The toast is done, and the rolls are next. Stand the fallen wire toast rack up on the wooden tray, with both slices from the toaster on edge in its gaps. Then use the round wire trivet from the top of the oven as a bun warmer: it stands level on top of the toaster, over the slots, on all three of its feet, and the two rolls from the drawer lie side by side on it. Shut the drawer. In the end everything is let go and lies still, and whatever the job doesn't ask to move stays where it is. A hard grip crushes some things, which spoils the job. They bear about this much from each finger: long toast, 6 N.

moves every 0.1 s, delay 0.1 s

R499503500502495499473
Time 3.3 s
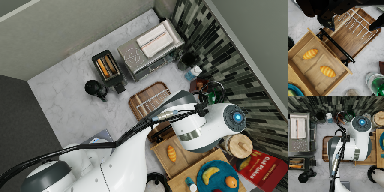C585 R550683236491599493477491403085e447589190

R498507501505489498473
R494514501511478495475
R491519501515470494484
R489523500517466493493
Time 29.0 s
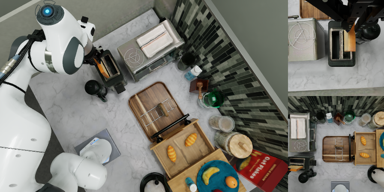C585 R441679307500600498588501547012e424586190

R538507441
R538507445
R540509448
R544511450
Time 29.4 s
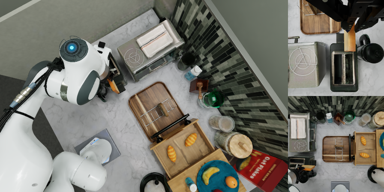C585 R458681283500600498588501547012e420586172

R547514454
R549516458
R552518462
R554520465
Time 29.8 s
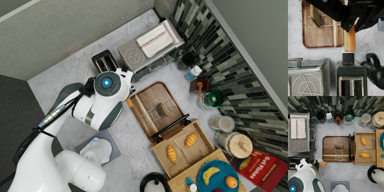C585 R478687264500600498588501547012e418587164

R556521467501498500490
R558523469
R558523469
R557522469
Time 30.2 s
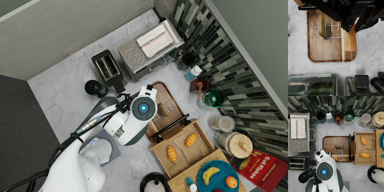C585 R502696249500600499588501548012e422586166

R545523477
R534526484
R515522495
R505515499
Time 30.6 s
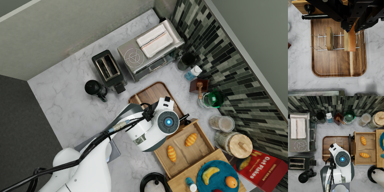C585 R519706239500600498588501548012e429585173

R499505502
R500501501
R500500501
hold
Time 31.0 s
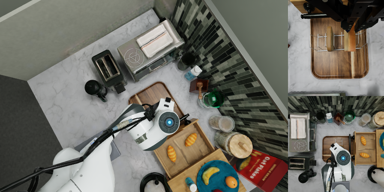C585 R519708239500600498588501548012e431585175

R500505501
R499511501
R500524501
R500533501
R500539500
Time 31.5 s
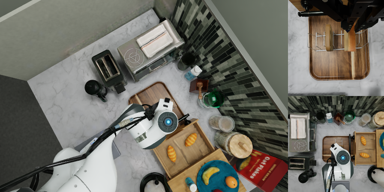C585 R519715239500600498588501548012e433586178

R499538501
R500533501
R500529501
R501520501
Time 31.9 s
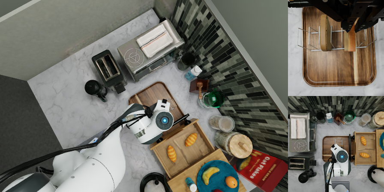C585 R518730238500600498588501548012e439587185

R500513501
R500506502
R500504501
R501502501500499500521
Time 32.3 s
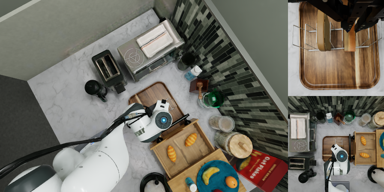C585 R518735238500600499588501548012e442587189

R501501501500499500521
R501500501500500500521
R500501501500500500513
R500501500500500500505
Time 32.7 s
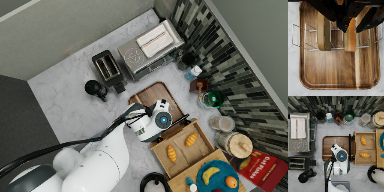C585 R519735238500600498587501549031e442588189

hold
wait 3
R500492500
R500485500
R499470508503499504492
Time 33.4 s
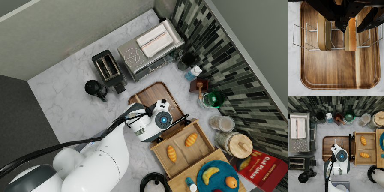C585 R519734239500600499587500549033e441587189

R498461516506498507492
R497460537515494514494
R494466551521491519500
R496472564526490523500
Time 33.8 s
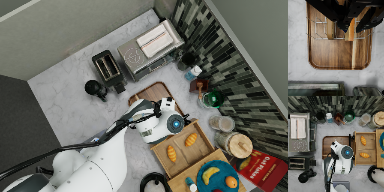C585 R517718250486598514584504555025e440587186

R498474567526489524500
R498473569527489524500
R498472567527489525500
R496473565526490524500
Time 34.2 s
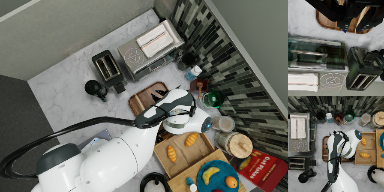C585 R515707278451575544572507569026e455595202

R495476563524490522500
R489486554519492516500
R484493547514494513500
R480502534508497508500
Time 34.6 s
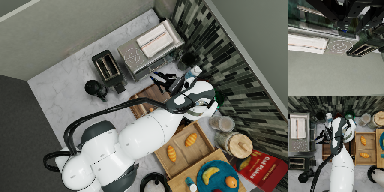C585 R510699303427541555561502579026e472611214

R479508525504498504500
R485508513
R489505508
R496501502
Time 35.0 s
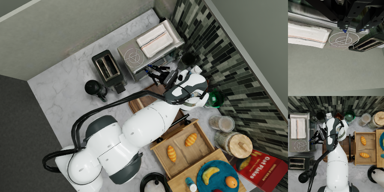C585 R503703313424534555559500581026e475616218

hold
R500498499
R500498499
hold
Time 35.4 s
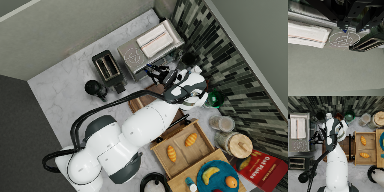C585 R502703313424534555559500581026e474615219

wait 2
R497501502
R493502504
R487505509
R484507512
R486506512
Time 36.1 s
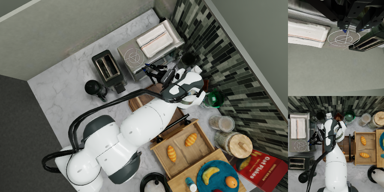C585 R499704316424534555558501581026e473615219

R490505509
R495502505
R497501503
R498500502500501500474
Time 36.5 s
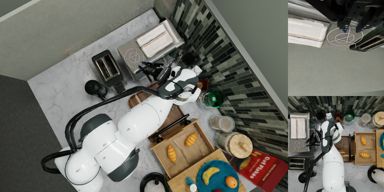C585 R495706319424534555559501581026e472614220

R500500501500501500474
R500500501500500500476
R500500501501500500485
R500500501501500500494
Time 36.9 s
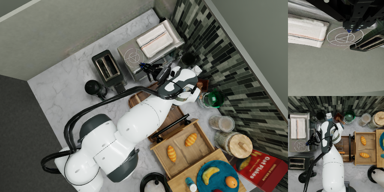C585 R494705319424534555559501581004e471614220

hold
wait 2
R500495500
R500490501
R499475501
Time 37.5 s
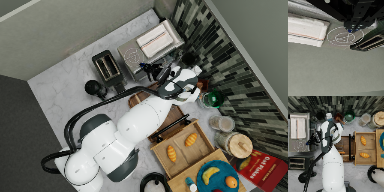C585 R494705319424533556559500581002e471613220

R498464501
R497463500
R496469499
R497481500
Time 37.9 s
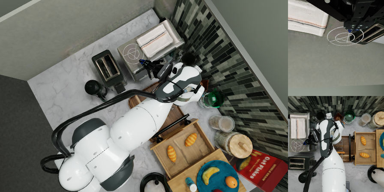C585 R494691320424533556559500581002e468609217

R498488500
R499495499
R499498499
hold
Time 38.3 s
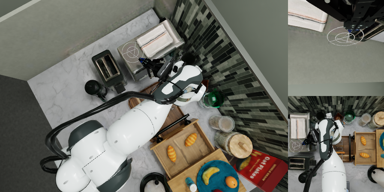C585 R494687320424533556559500581002e467607215

hold
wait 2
R497499499496503504498
R494498498492505508498
R489495497484511515498
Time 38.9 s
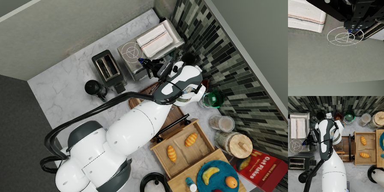C585 R493687319424533556561506579002e466606214

R485494497477516521498
R481493496475519524498
R479494495474520526498
R479496494475519528498
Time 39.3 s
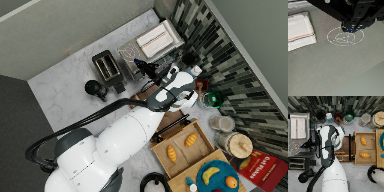C585 R486685318428529563567552554002e460600210

R478496494476518528498
R477497495476518529498
R476497494476518529498
R474498493477517530498
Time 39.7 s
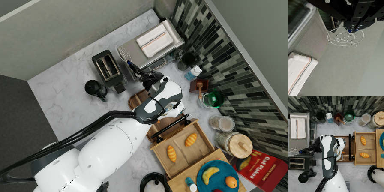C585 R477684315434523572543590510002e451593202

R475500493478517531498
R475501494479516533498
R475502494479516533498
R476503493480515533498
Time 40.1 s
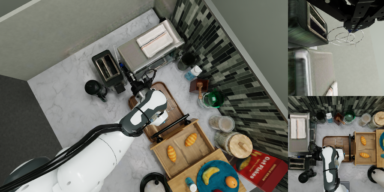C585 R466684311442519579493596473002e441588194

R477505493481515534498
R478507494483515535498
R481510495483515535498
R482512496484514536498
